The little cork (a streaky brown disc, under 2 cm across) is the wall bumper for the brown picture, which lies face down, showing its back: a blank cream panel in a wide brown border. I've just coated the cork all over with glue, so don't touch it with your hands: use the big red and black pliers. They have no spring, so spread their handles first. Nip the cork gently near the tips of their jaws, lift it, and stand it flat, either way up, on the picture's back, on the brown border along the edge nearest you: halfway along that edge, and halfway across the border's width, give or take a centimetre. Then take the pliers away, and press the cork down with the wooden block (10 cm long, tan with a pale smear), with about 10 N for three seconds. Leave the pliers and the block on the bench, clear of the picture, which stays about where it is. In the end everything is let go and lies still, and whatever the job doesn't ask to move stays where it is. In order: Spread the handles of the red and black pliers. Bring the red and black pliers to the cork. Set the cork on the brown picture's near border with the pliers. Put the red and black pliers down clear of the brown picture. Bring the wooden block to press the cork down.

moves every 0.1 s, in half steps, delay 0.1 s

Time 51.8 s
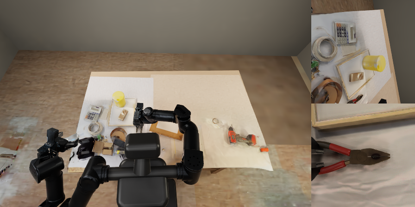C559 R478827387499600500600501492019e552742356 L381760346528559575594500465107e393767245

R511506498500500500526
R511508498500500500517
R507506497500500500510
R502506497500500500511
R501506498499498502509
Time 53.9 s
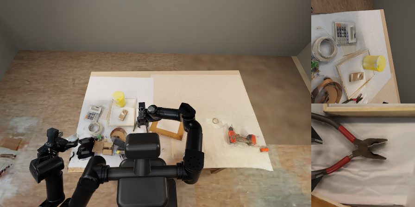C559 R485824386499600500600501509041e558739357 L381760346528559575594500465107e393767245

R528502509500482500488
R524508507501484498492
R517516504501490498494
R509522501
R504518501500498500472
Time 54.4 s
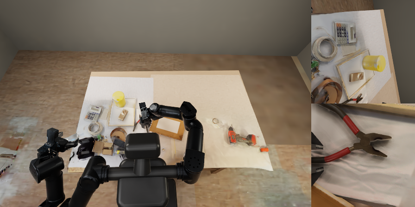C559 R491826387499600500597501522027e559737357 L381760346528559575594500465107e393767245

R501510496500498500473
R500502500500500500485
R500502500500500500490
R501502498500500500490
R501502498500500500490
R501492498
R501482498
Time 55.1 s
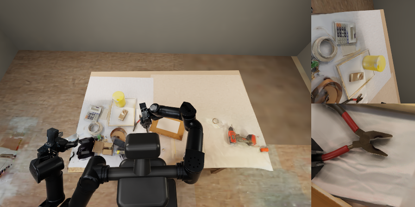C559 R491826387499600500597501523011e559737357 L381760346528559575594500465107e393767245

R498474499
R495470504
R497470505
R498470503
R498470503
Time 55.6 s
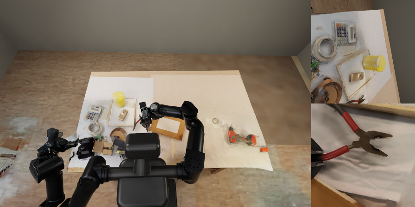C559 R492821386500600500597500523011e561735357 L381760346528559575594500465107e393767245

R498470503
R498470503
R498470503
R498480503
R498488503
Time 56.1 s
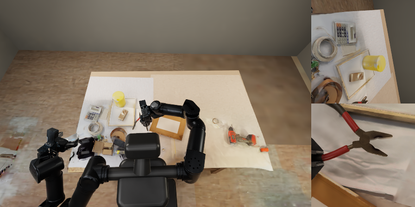C559 R491815387500600500597500523011e562733358 L381760346528559575594500465107e393767245

R499494502
R498494503
R496494502
R496496502
R499498502
hold
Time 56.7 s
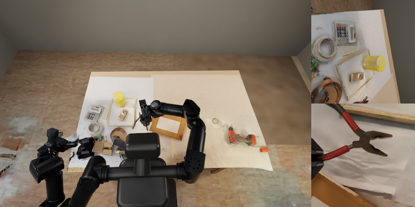C559 R491815387499600500597501523011e563732358 L381760346528559575594500465107e393767245

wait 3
R503500499500496500490e502498501
R512500496506488499490e510492499
R529502493511476498490e526484498
R547504481511464498490e538476497
R562506472512456496490e548468494
R577506460512450493490e557464490
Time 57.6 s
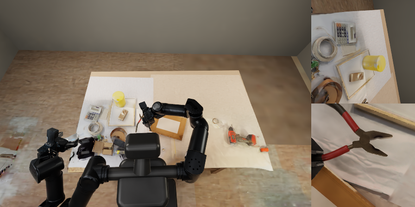C559 R499815384499600509588497547011e570727357 L381760346528559575594500465107e393767245

R590506445508444491490e563460485
R602506434505440489490e567458480
R613504425500440486490e568458474
R620500419496442485490e567460468
R619496416494446484490e568462464
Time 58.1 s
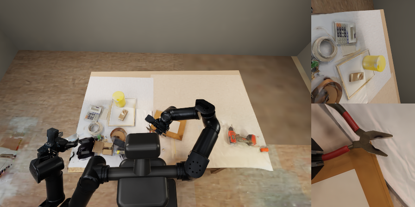C559 R525817367503599513550488586011e585718351 L381760346528559575594500465107e393767245

R615490416492450483490e563466460
R605488419491456484490e557470459
R594486428493462486490e552476458
R578484437493470488490e545482462
R560486446494476491490e534486467
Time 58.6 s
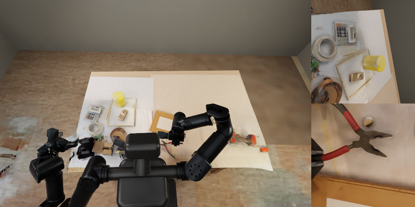C559 R550815348512599509512489599011e598711343 L381760346528559575594500465107e393767245

R545488462496482492490e524490475
R526492476497490493490e513496487
R511498491e506500494
R505500496
R502502497
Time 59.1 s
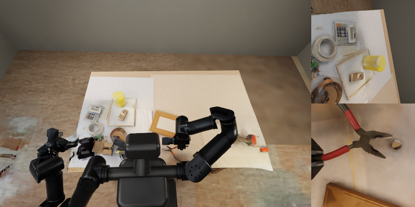C559 R556813343515598509503490599011e603710339 L381760346528559575594500465107e393767245

R502502497
R502500497
R502500497
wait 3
R498510499498498503490
R496522502496496507490
R498526499494496508490
R498526499494494508490
R499526497493494507490e502494497
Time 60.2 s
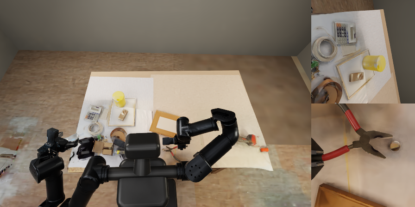C559 R555817344510599507500493600011e604711337 L381760346528559575594500465107e393767245

R498524499494496506490e500492500
R504512505
R499512504498498503490
R497516505497496505490
R501516503497498505490
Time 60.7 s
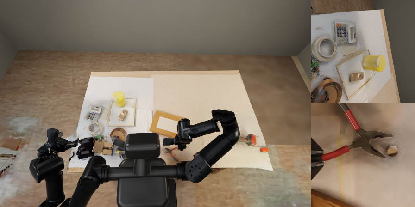C559 R554822344504600502495498600011e605711336 L381760346528559575594500465107e393767245

R501514503497500505490
R499514504498502503490
R498512506498502503490
R498512503
R496508502
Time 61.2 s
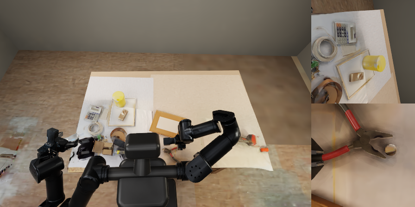C559 R553825344501600500496500600011e605712336 L381760346528559575594500465107e393767245

R493508503
R492506504
R495504504
R498502503499500502516
R501502503499500502516
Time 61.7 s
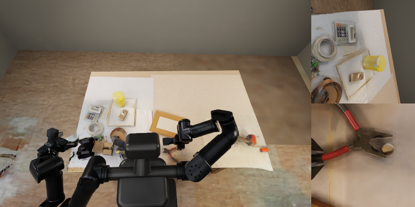C559 R552826344500600499495501600013e604713337 L381760346528559575594500465107e393767245

R502502504500500500512
R502502504
hold
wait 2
R502492501
R500484500
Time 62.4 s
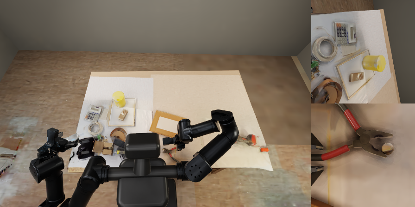C559 R552827345500600499495501600025e604712337 L381760346528559575594500465107e393767245

R500480500
R498478499
R498486499
R497494501
hold
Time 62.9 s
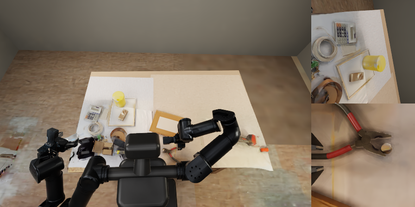C559 R552823345500600499495501600025e605710336 L381760346528559575594500465107e393767245

hold
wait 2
R492502490500508500519
R487506484500514500519
R483512482500514500531
R483512482500516500521
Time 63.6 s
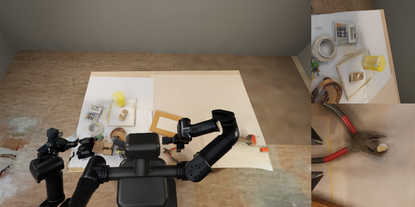C559 R550823343500600500502500600045e604712337 L381760346528559575594500465107e393767245

R482512481500516500531
R483512482500514500521
R485514483498514499522
R484516484500514500512
R484516484500514500516
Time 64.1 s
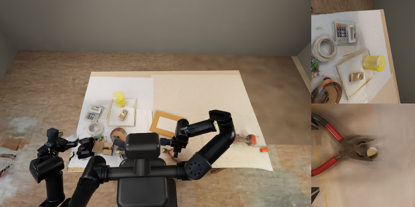C559 R546826338500600500518500598088e602718339 L381760346528559575594500465107e393767245

R486516481497514501511
R486518486499512502514
R486518486500512500509
R493522488500508500505
R501528496
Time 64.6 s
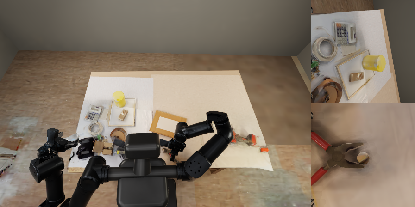C559 R542830335499600500528500596106e601723340 L381760346528559575594500465107e393767245

R509524497
R514518493
R511502495498500499493
R507492497498500499493
R503488499500500500486
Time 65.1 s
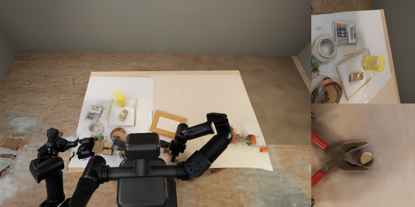C559 R544833334500600499528501596101e601724339 L381760346528559575594500465107e393767245

R503488499500500500490
R503490499500500500488
R502492501500500500492
R501494498500500500491
R500496500500500500495
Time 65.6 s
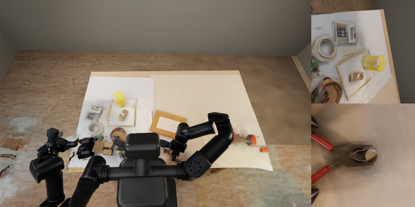C559 R545830334500600499528501596084e602723339 L381760346528559575594500465107e393767245

R500496500500500500493
R502496501502500501495
R502498501502500501492
R500500500500500500492
R500500500500500500490
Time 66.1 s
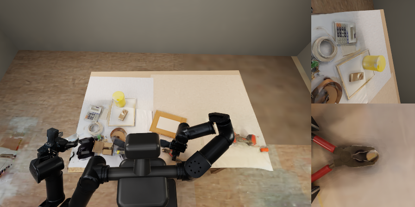C559 R545830334500600499528501596079e603722338 L381760346528559575594500465107e393767245

R500500500500500500491
R500500500500500500492
R500500500500500500493
R500490500500500500493
R500478500
R499472502501500498504
